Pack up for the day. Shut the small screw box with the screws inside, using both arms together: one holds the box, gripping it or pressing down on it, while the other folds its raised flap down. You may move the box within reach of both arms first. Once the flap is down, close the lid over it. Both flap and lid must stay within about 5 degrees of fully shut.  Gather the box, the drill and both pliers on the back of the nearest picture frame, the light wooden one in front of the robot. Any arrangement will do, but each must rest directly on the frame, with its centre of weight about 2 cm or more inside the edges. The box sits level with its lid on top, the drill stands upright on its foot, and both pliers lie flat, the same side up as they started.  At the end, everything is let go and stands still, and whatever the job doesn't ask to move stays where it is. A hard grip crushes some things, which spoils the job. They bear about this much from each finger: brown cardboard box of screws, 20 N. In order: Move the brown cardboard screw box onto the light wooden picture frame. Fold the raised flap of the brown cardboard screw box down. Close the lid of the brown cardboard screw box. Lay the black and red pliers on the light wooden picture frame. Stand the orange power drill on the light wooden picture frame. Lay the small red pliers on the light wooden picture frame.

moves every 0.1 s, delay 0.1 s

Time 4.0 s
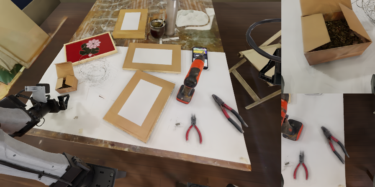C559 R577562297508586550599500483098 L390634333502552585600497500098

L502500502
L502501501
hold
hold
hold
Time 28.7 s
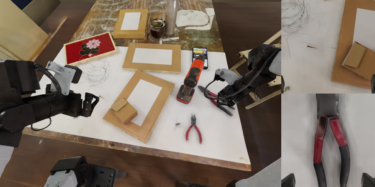C559 R580629319487598512582503558073 L447594307518576563597498474098

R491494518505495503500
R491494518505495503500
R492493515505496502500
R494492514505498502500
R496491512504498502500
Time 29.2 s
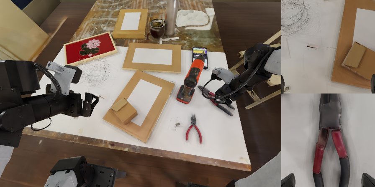C559 R578630322485598513579504561073 L447594307518576563597498474098

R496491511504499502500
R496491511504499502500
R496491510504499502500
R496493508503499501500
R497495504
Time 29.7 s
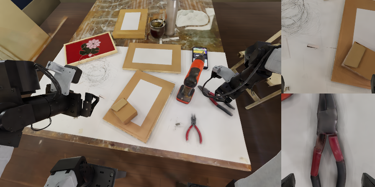C559 R578629324485598515578503562073 L447594307518576563597498474098

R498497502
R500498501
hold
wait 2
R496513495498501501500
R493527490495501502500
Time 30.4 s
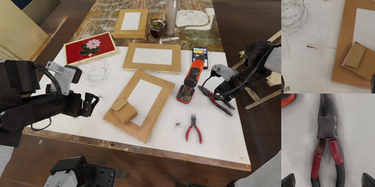C559 R577628325484597517578502563073 L447594307518576563597498474098

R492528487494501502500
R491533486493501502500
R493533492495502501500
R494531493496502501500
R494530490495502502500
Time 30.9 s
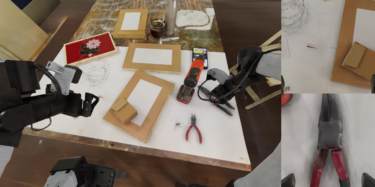C559 R575636325483597516577503563073 L447594307518576563597498474098

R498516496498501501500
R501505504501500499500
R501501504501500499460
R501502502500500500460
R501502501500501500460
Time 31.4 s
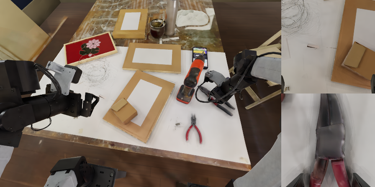C559 R575639326484597517577502563048 L447594307518576563597498474098

R501502500499501500460
R501502500499500500460
R501502500499500500460
R501495500
R501487500
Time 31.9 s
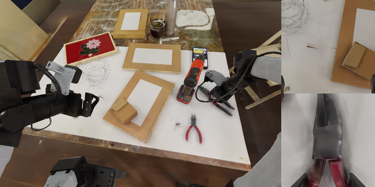C559 R575639326484597516577502563044 L447594307518576563597498474098

R501477501
R501468503
R502466505504500499490
R503465505505501498490
R502470505505501498490
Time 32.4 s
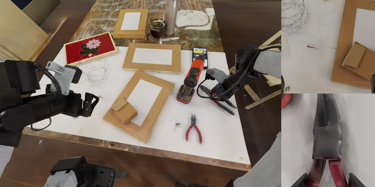C559 R575635326482598512577507563044 L447594307518576563597498474098

R502472505506500498490
R502474506507500498490
R502476505506501498490
R502476504506500498490
R502476504506500498490
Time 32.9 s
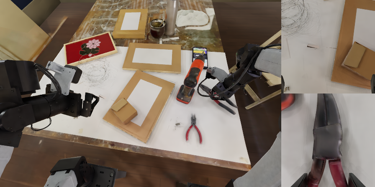C559 R575634326482598511577507563044 L447594307518576563597498474098

R502478505506500498490
R502485504504500499490
R501494501
hold
R500502498
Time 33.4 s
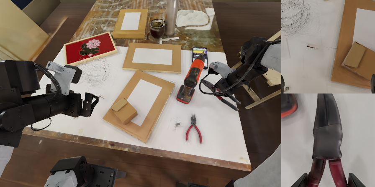C559 R575628327484597517577502563044 L447594307518576563597498474098

R500502499
R500502499
R500502499
R500502499
R500502499
R500502499
R500502499
hold
R497501488500503500490
R494501478500505500490
R491500464499508500490
R491497462500511500490
R490496460501512499490
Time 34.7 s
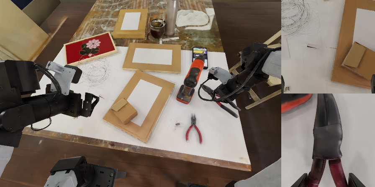C559 R573628319483597516580504560044 L447594307518576563597498474098

R490498460501512499490
R489501460500512499490
R487503461499511499490
R484504462499509499490
R481505462499508499490
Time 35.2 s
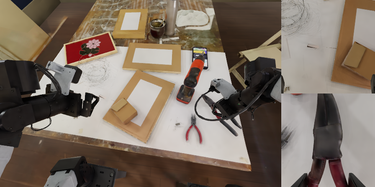C559 R567626303485597519586503550044 L447594307518576563597498474098

R479505465499507499490
R476506467499506499490
R472508471498503499490
R469509474498500499490
R466511481497500498490
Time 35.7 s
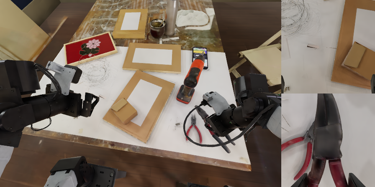C559 R556625290486597521587502549044 L447594307518576563597498474098

R464511485497501498490
R464511493497506498490
R466510499498512498490
R467510507499519498490
R469511511497524498490
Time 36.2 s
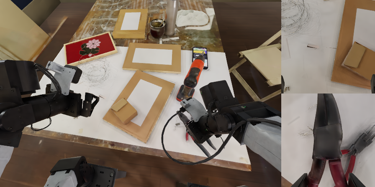C559 R538626286485597520585503552044 L447594307518576563597498474098

R471509517497529497490
R472503525500532497490
R474500530503534498490
R477501530503534498490
R479502528502534497490
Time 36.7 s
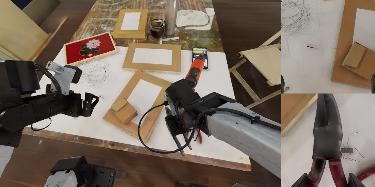C559 R524628291490598518595504530044 L447594307518576563597498474098

R480502528502534497490
R480502527502533497490
R482503526502533496490
R481504526502532496490
R481504526503531496490
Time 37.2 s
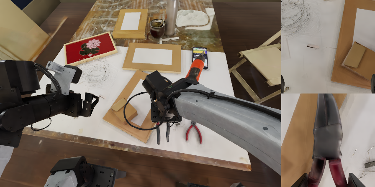C559 R513628301498598519599504490044 L447594307518576563597498474098

R489504520503524496490
R491504518503522496490
R493505517503520495490
R491506517503518495490
R493506515503515495490
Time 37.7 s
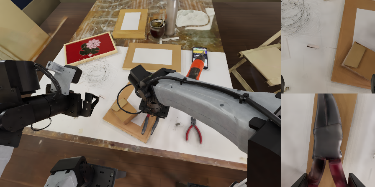C559 R506628308504598519593503464044 L447594307518576563597498474098

R498509511503511495490
R501512509503508495490
R503515507502505494490
R503516507502504494490
R502515508503503495490
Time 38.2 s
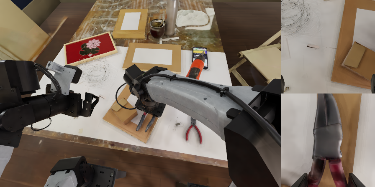C559 R504629309506598517589503455044 L447594307518576563597498474098

R501514509503503495490
R502512507503503495490
R503511506503502495490
R503509507503502495490
R504508506503502495490
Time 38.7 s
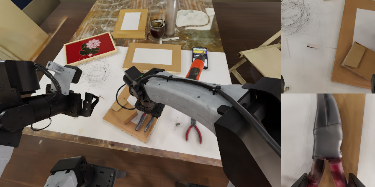C559 R503631310506598517588503453044 L447594307518576563597498474098

R504508506503501495490
R504508505503501495490
R504507504502501495490
R504505502501501496490
R502503502
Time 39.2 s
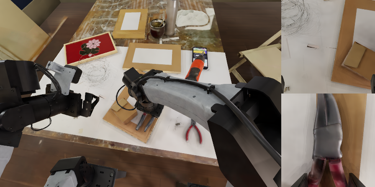C559 R504633311510598519588501452044 L447594307518576563597498474098

hold
hold
hold
hold
R499504501
R499509501
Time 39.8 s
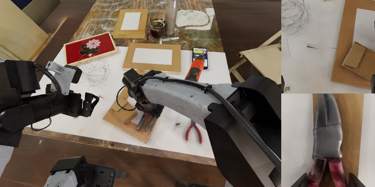C559 R504634311511597520588499452044 L447594307518576563597498474098

R500509499
R502507497
R503506495498500499519
R503506495498500499519
R503506495498500499516
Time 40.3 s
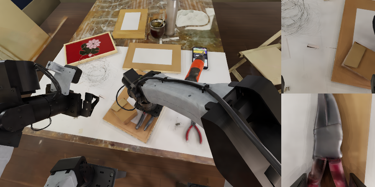C559 R504635313510597521588501452045 L447594307518576563597498474098

R503506495
R503506495
R503506495
R503495495
R502483495
R501468497
R496454503502500502500
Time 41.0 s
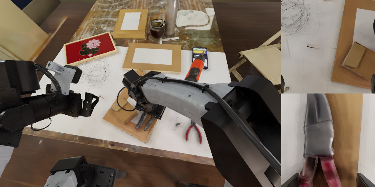C559 R505634311513598518588497452061 L447594307518576563597498474098

R496445506504500504500
R496440507506500505500
R504440507507500505506
R513443507507500503506
R523449506508500502510
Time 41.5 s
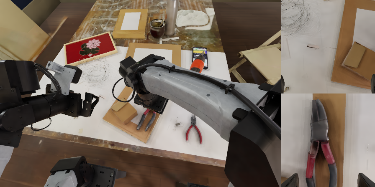C559 R506619310514598517588496452066 L447594307518576563597498474098

R531453508509500501507
R537456507509500500510
R540459503508499498507
R541462501507499497510
R543465500506499496507
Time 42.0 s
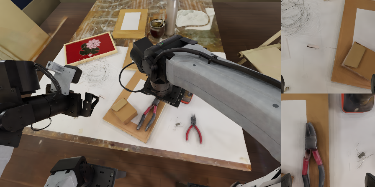C559 R516605312513596526587501450082 L447594307518576563597498474098

R542466503506499496510
R542466504505498496507
R539465509506498496507
R535462516507498496500
R528459524508498497500
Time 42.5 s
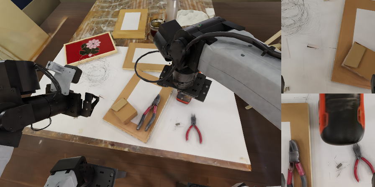C559 R531596314518594529586499450096 L447594307518576563597498474098

R524460529508498497500
R520474529506498497500
R517490525503498496500
R514497520501499497500
R510495517502499498500
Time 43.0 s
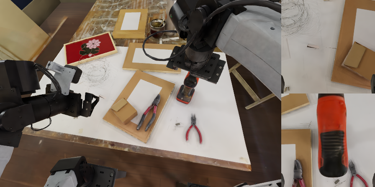C559 R538587324520591536587500450097 L447594307518576563597498474098

R508495512503499499500
R506497508503499499500
R506500505
R507505501
R508508499
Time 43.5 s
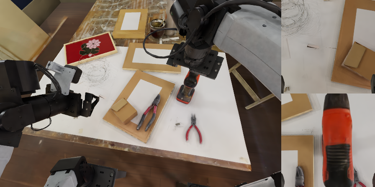C559 R538588328520590538587501451097 L447594307518576563597498474098

R508507499
R508502499
R508499499
R508497499
R508496499
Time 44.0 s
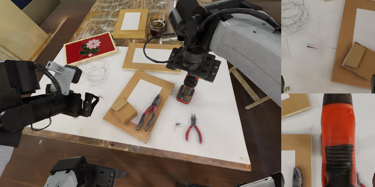C559 R538591328521590537587500452097 L447594307518576563597498474098

R508495499
R508495499
R506495499
R503495499
R502494499
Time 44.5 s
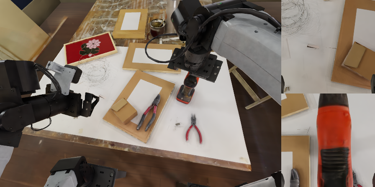C559 R540592328522590537587499451097 L447594307518576563597498474098

R501494499
R501496499
hold
hold
hold
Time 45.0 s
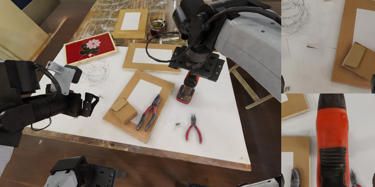C559 R540590328521590538587500451097 L447594307518576563597498474098

hold
R503508501
R507515503
R510523505
R511526506
R508525507
R505524506
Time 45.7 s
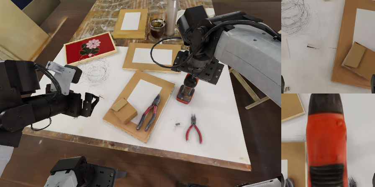C559 R543596330522589539587500450097 L447594307518576563597498474098

R501522506
R500523505497498501500
R498519503497499502500
R497517501496499502500
R496514501496499502500
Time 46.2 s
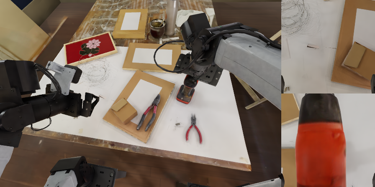C559 R546601332523588541587501450097 L447594307518576563597498474098

R496513501496499502500
R496513501496499501500
R496513501496499501500
R496511501497499501500
R497506501
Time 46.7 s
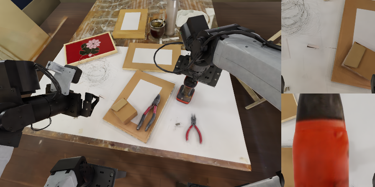C559 R546603332522589539587500450097 L447594307518576563597498474098

R498502500499499501460
R499501500499499500460
R499501500500500500460
R500500501500500500460
R501499500500500500460
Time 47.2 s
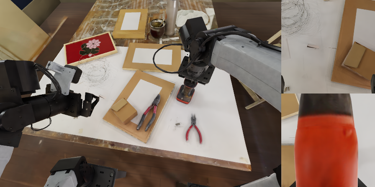C559 R545605332521590538587501451046 L447594307518576563597498474098

R501499500500500500460
R501499500500500500460
R501491500
R501483500
R500471501
R500461501
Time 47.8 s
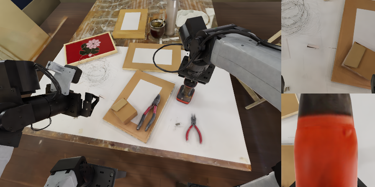C559 R545605332520591536588500452046 L447594307518576563597498474098

R501455505505501500490
R501451511510501499490
R502452516513501499490
R503454516515501499490
R503459514514501498490
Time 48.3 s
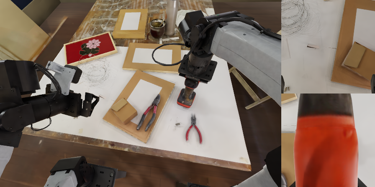C559 R544602329519594527588496452046 L447594307518576563597498474098

R504462512513501498490
R504462512513501498490
R504462512513501498490
R504464511512501498490
R505470508510501498490
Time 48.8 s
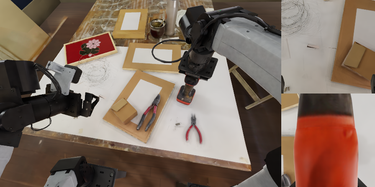C559 R544599331519593531588498452046 L447594307518576563597498474098

R504477503508501498490
R503483500505501499490
R501488500504500500490
R500493500
R499498500
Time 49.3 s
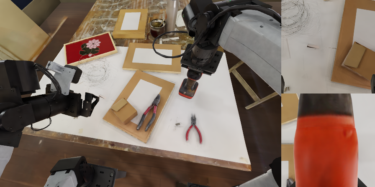C559 R545593333521591537587499451046 L447594307518576563597498474098

hold
R499502501
R499502501
R499502501
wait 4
R499502500
hold
R488501500499495500490
R477500500499489500490
R466498500499483500490
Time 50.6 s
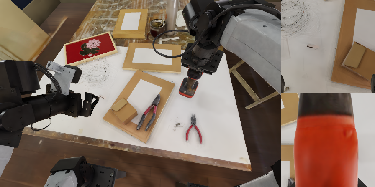C559 R545592333521590538588500453046 L447594307518576563597498474098

R456497501500477501490
R452496502500475501490
R452495502500474501490
R453495501499474501490
R453497502499474501490
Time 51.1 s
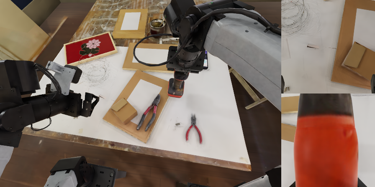C559 R529590332510590543598499479046 L447594307518576563597498474098

R452499503499474501490
R450503504498473501490
R449507504496473501490
R448510504496472501490
R447510502495472501490
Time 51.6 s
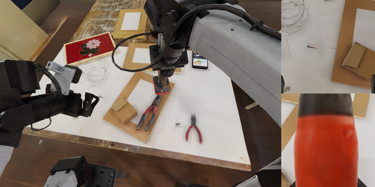C559 R513586332496589546599499510046 L447594307518576563597498474098

R447509500495472501490
R445508499495472501490
R447510497495473501490
R459511496495479502490
R468520496495483502490
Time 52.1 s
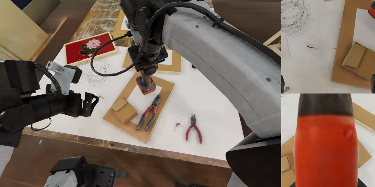C559 R496585333484589543591497540046 L447594307518576563597498474098

R476525496495487502490
R478529498495489502490
R479533496493490502490
R482538491491492501490
R484539490491494501490
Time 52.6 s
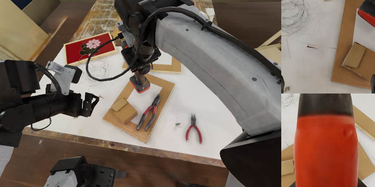C559 R491586334478587544586496550046 L447594307518576563597498474098

R486536491491495501490
R488533491491495502490
R488531492492496502490
R488531492492496502490
R489528491492496502490
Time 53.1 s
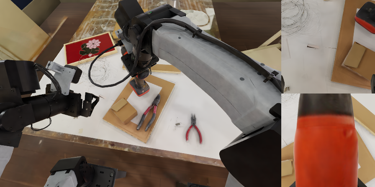C559 R490592334479588542586496552046 L447594307518576563597498474098

R489524491492496502490
R489521491493496503490
R489520492493496503490
R489520491493496503490
R489519491493496503490
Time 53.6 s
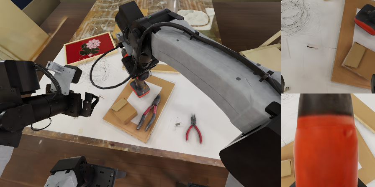C559 R490594334479588542586496552046 L447594307518576563597498474098

R490517492493496502490
R491513494495497502490
R494509496496498501490
R497505498
hold
